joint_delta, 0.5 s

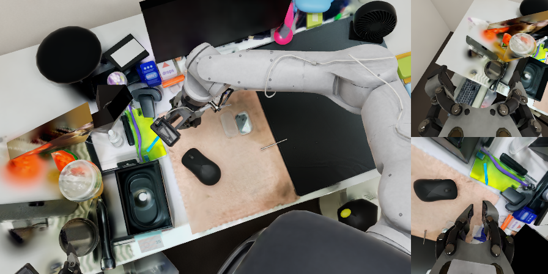R joints -25 -44 16 -78 -44 -48 41, 476 -192 82, 12 41 -91, 99 -10 9, 18. L joints 88 -83 -93 -127 79 -6 -65, 459 248 231, 81 -10 -57, -14 -99 -2, 121. Camera 225 5 1162, 15 -19 -97, -78 -63 0

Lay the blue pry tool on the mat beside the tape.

R559434429586442455406499
